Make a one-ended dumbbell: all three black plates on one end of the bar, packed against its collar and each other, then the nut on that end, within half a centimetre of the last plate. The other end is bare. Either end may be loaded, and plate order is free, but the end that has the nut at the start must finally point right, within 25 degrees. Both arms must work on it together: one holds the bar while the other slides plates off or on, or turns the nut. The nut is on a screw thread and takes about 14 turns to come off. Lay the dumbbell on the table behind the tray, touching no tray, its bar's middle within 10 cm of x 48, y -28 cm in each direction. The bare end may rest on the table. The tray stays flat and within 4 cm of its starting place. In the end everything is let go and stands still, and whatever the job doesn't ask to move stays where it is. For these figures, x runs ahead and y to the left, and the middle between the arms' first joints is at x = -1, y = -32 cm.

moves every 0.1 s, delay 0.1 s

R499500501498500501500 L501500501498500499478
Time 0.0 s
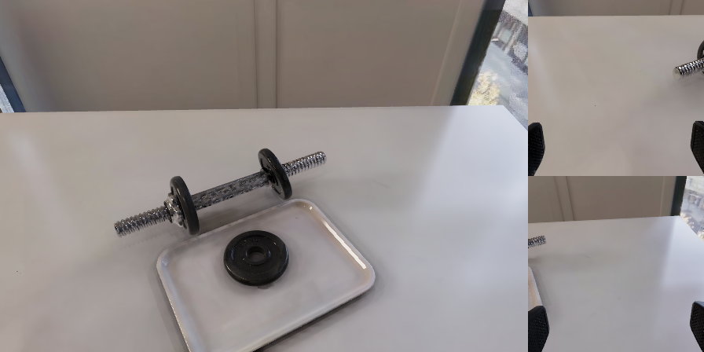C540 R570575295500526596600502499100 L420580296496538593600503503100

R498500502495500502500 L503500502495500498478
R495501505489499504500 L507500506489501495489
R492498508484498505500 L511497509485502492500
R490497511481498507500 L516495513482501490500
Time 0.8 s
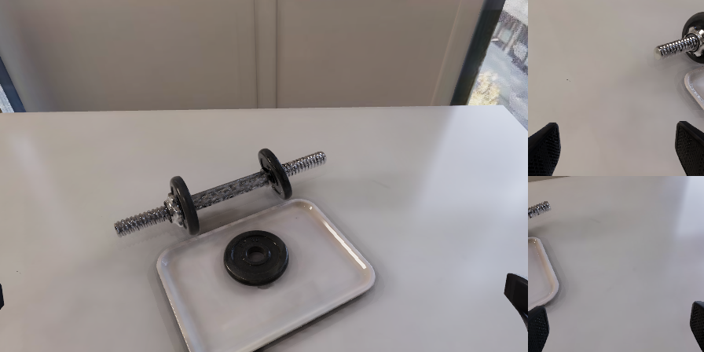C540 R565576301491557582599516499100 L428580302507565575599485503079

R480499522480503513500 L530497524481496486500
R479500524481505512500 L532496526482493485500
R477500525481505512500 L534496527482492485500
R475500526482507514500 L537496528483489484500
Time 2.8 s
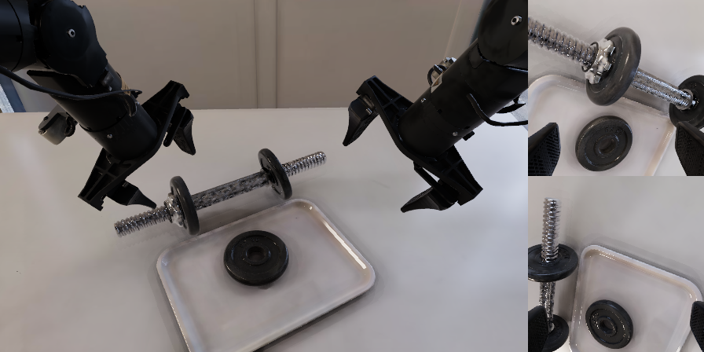C540 R533579344470589535556546432100 L470580346522591535548459577079

R481502527490513511500 L525504523492485492500
R484502522492510508500 L521503518494488493500
R483502524491511509500 L523504519494487493500
R481503527490511510500 L525504522493485492500
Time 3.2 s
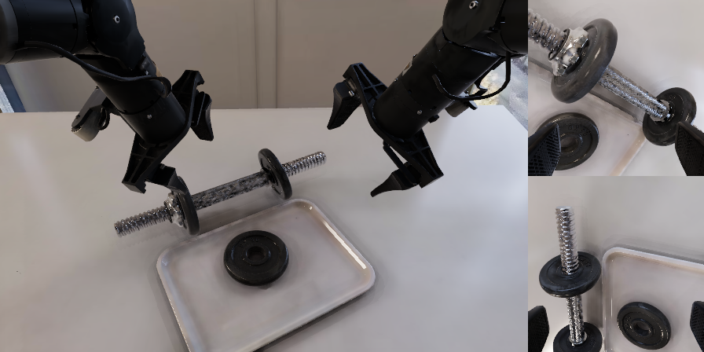C540 R528580352466588532544545422100 L476581353524591533534461585079

R483502522492510509500 L522503518494487493500
R482505521491510509500 L521507516493487493500
R482507521491510509500 L521509516493487493500
R482507521491509509500 L521509516494488493500
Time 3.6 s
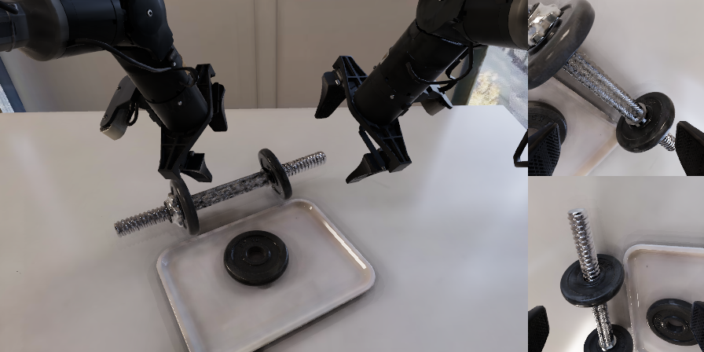C540 R523581361461587529530542414100 L482583361525591532517464591079

R483509515490508508500 L518511512493489494500
R486510510491506506500 L515512507493490496500
R488510506492505505500 L513511504494492497500
R490508504493504504500 L511510502495493497500
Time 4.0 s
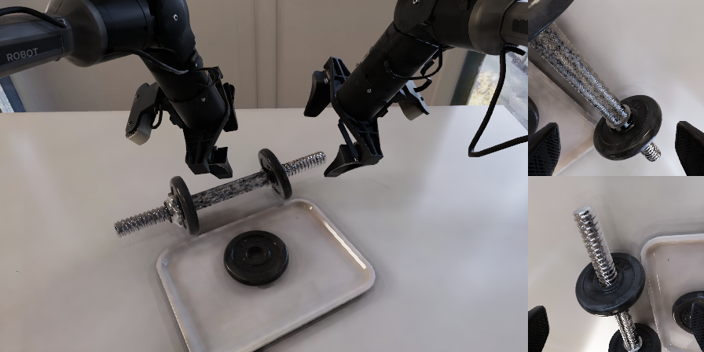C540 R519585366458587525519536408100 L486587365526592530504468595079

R491507503494504504500 L510508502496495498500
R492505502495503503500 L509506501496496498500
R492505501495502503500 L508507500496497498500
R492506501495502503500 L507507499496496498500
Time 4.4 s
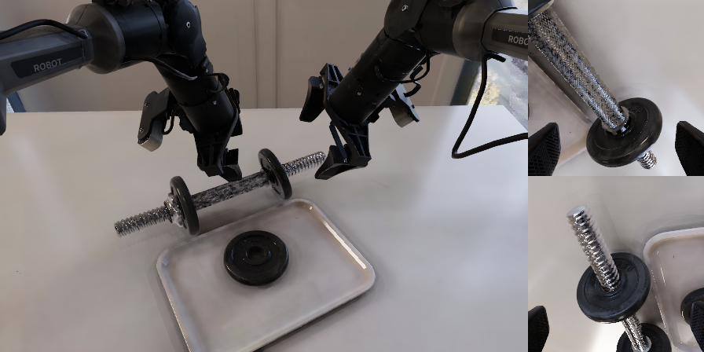C540 R517587368456587523514532406100 L488589367526592528499471596079

R493506500495502503500 L507508499496496498500
R494505499496502502500 L506506499496497499500
R496502498497501502500 L506504498497499499500
R496500498 L505501497
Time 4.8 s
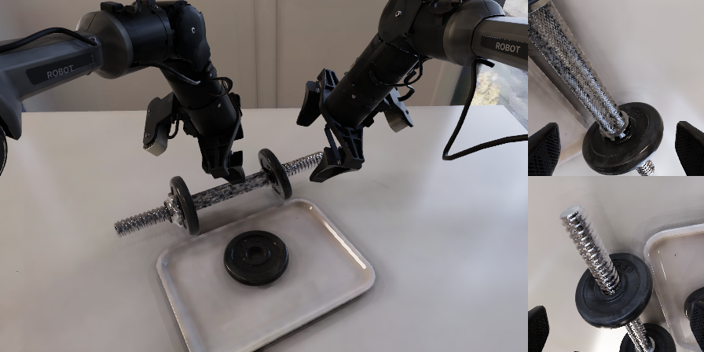C540 R516589368455587521512529405100 L488591367525593527495474596079

R497499498 L505500496
R498499499 L505500496
R498499499 L505500496
R498500499 L504500497
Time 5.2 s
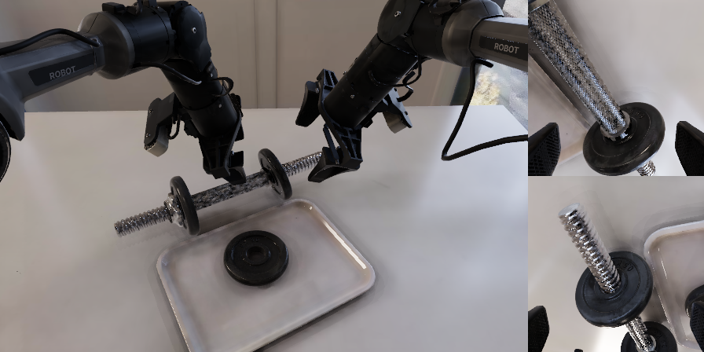C540 R515589368455587520511528405100 L489591367526593526495474597079

L503500498
L502501499
hold
hold
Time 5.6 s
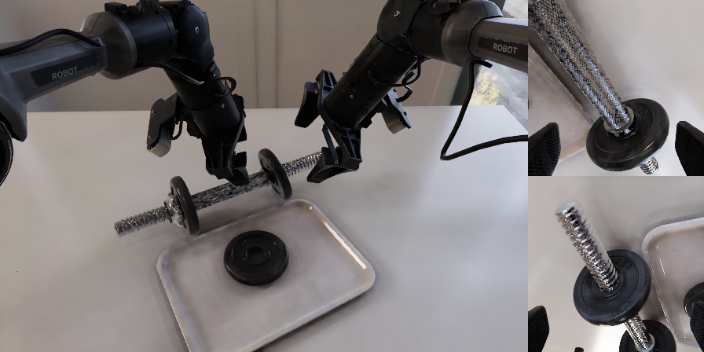C540 R515589368454587520511528405100 L490591366526593525495475597079

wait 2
L500506502500500500492
L501513504500500500492
L502522507500500500495
L503526509
